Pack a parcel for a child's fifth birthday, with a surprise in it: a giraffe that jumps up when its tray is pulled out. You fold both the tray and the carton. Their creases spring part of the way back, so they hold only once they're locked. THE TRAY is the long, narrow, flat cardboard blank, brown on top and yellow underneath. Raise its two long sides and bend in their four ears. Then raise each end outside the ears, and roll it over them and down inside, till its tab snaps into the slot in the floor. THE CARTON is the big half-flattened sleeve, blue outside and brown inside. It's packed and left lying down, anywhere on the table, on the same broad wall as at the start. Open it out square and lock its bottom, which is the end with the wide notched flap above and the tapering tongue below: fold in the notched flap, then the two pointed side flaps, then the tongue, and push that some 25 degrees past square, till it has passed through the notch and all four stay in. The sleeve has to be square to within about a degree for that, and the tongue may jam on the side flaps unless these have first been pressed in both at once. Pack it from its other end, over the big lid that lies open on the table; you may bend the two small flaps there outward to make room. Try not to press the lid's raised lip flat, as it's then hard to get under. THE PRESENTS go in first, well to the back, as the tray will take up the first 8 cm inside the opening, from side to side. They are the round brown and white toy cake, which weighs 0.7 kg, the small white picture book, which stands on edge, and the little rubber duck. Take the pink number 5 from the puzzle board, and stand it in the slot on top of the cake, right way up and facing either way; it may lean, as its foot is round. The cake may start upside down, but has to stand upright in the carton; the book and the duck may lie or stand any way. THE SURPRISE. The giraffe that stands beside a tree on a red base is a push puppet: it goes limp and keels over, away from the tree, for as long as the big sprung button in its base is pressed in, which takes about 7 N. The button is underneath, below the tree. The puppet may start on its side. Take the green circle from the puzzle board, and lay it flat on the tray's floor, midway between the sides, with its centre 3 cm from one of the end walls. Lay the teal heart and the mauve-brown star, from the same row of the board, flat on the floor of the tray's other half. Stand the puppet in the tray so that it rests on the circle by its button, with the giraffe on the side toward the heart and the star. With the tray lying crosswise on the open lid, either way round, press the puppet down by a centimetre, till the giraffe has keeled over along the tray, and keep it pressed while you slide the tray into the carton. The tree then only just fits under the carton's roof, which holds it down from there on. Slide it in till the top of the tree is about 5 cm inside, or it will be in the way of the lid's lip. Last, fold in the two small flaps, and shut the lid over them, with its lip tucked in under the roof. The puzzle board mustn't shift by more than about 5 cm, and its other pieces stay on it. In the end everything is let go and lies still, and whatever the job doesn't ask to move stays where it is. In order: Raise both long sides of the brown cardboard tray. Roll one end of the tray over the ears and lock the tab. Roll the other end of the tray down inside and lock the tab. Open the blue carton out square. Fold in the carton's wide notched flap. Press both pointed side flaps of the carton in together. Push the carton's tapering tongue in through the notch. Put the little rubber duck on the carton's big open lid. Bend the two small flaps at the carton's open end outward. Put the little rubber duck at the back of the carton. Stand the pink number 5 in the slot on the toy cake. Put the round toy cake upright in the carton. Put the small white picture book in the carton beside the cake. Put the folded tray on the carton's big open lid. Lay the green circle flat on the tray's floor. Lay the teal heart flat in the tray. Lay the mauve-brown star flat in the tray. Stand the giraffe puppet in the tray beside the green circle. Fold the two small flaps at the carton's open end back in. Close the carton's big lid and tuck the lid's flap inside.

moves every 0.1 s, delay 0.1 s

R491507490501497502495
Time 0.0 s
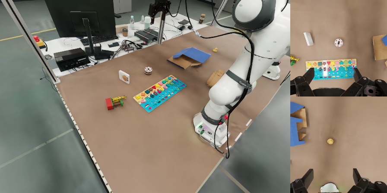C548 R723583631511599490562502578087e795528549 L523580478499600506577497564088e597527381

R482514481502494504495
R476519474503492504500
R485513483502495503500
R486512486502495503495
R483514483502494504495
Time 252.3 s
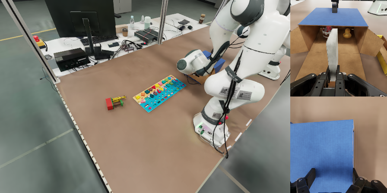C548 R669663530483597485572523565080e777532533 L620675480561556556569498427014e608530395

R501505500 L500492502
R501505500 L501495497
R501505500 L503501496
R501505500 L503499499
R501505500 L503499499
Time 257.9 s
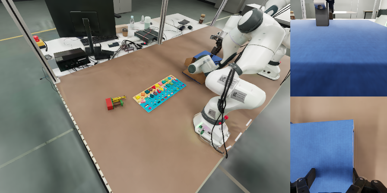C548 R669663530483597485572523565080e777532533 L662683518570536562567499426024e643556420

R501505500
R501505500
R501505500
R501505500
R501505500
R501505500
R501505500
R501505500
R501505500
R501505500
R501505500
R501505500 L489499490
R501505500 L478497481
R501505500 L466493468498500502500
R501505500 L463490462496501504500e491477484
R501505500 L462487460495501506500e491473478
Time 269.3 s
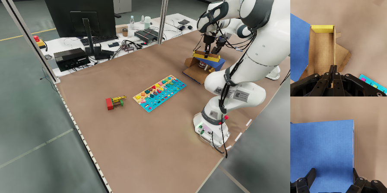C548 R669663530483597485572523565080e777532533 L625636482523597492465500406003e607525375

R501505500 L489523510499511500497
R501505500 L493524506500510500497
R501505500 L497526501501511499497
R501505500 L497535501500511499497
R501505500 L498526501500507500497
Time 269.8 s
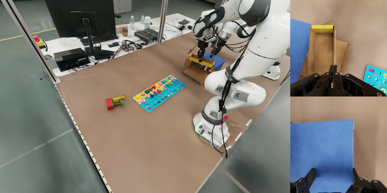C548 R669663530483597485572523565080e777532533 L622650484521597487447500415003e612527387

R501505500 L499522502500507500497
R501505500 L499524501501510499497
R501505500 L497536501500511500497
R501505500 L498528502500507500497
R501505500 L501522502500507500497
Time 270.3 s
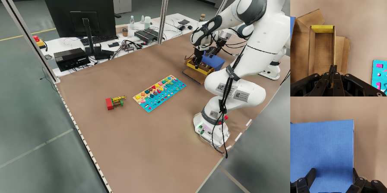C548 R669663530483597485572523565080e777532533 L621668485517597483433499426003e618532398

R501505500 L498521501500508499497
R501505500 L498528501500507500497
R501505500 L500520502501505500497
R501505500 L500511502e494504508
R501505500 L499509501e490503506
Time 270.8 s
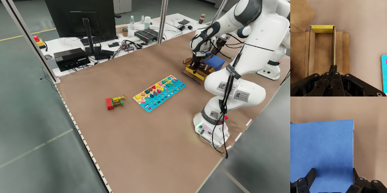C548 R669663530483597485572523565080e777532533 L621678485516597482426500433003e621536406

R501505500 L497511500
R501505500 L500509500
R501505500 L502506500
R501505500 L500503500
R501505500 L499503500
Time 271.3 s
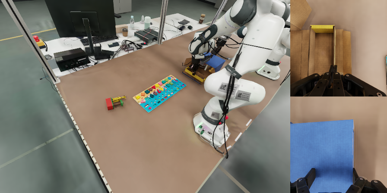C548 R669663530483597485572523565080e777532533 L621683485516597482426500433003e619538409

R501505500 L499504501e492501503
R501505500 L499505501e490502504
R501505500 L498504501
R501505500
R501505500
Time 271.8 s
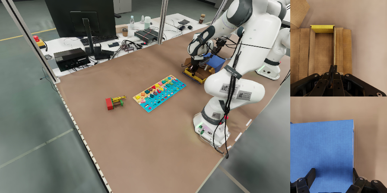C548 R669663530483597485572523565080e777532533 L620685485517597482426500433003e617539410

R501505500
R501505500
R501505500
R501505500
R501505500
R501505500
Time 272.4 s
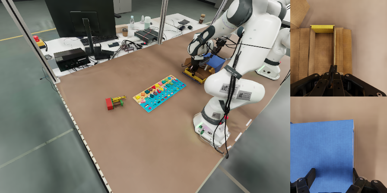C548 R669663530483597485572523565080e777532533 L620685485516597482426500433003e617539410

R501505500
R501505500
R501505500
R501505500
R501505500
R501505500 L500500500500500500514
R501505500 L500500500500500500508
R501505500 L500500500500500500507
R501505500
R501505500
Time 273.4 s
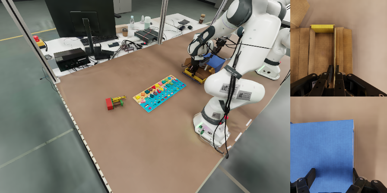C548 R669663530483597485572523565080e777532533 L621686485516597482426500433011e617539410

R501505500
R501505500
R501505500
R501505500
R501505500
R501505500
R501505500 L500500500500500500511
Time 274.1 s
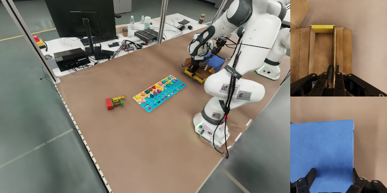C548 R669663530483597485572523565080e777532533 L621685485516597482426500433011e617539410

R501505500 L500500500500500500511
R501505500 L500500500500500500509
R501505500
R501505500
R501505500
R501505500
R501505500
R501505500
R501505500
R501505500 L499488500
R501505500 L499475499
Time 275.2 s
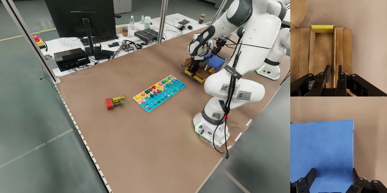C548 R669663530483597485572523565080e777532533 L620685485516597482426500433022e617538409

R501505500 L491471497500494500500
R501505500 L483478494501488501500
R501505500 L468491490502478503505
R501505500 L460493488503470504505
R501505500 L454495486503467505507
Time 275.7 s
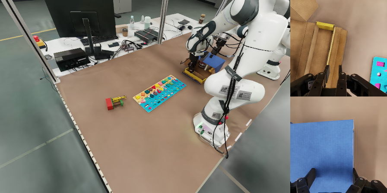C548 R669663530483597485572523565080e777532533 L611674483517598488445500417025e613533401

R501505500 L454495487503467505500
R501505500 L455496488502468506505
R501505500 L455495487501468506500
R501505500 L454495487500468506506
R501505500 L454495487499468506500
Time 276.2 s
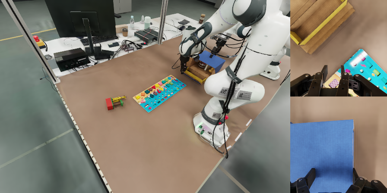C548 R669663530483597485572523565080e777532533 L587672476512599500503500400033e608529391

R501505500 L454495487499467506510
R501505500 L454495488499467505507
R501505500 L454495487498468505505
R501505500 L453495487497468505500
R501505500 L473497494497482503500
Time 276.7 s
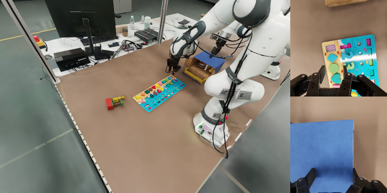C548 R669663530483597485572523565080e777532533 L562669469502600502561500420043e603528387

R501505500 L493500500499496501500
R501505500 L504502503
R501505500 L501501501
R501505500
R501505500
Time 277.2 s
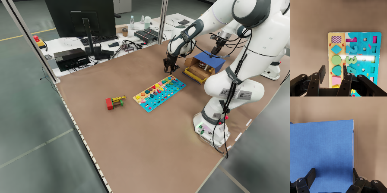C548 R669663530483597485572523565080e777532533 L558668468500600500568500427043e603528388

R501505500
R501505500
R501505500
R501505500
R501505500
R501505500
R501505500
R501505500 L500514499
R501505500 L500527498
R501505500 L500525499
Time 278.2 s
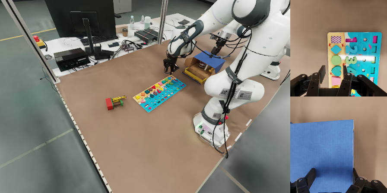C548 R669663530483597485572523565080e777532533 L558671468500600500568500427043e603528389

R501505500 L500519501
R501505500 L500514501
R501505500 L498519499
R501505500 L499515501
R501505500 L500510502
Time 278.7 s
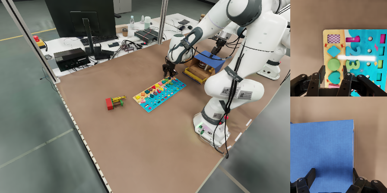C548 R669663530483597485572523565080e777532533 L559682467500600500568500427043e604532399

R501505500 L498508501
R501505500 L498510500
R501505500 L499508502
R501505500 L500507502
R501505500 L499508501
